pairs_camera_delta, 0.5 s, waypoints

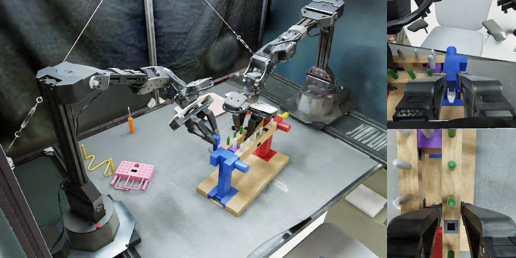R 149 17 973, -17 90 41, -77 -38 52, 20. L 57 26 884, 65 75 -11, -65 46 -61, 12. Camera 755, 0 -80 -60

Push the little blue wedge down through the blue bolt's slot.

R: position x=+0 y=+0 z=+0 rotation rx=+0.0 ry=+0.0 rz=+0.0 grip=-20 | L: position x=+0 y=+1 z=+3 rotation rx=+0.9 ry=-0.5 rz=+0.6 grip=-12
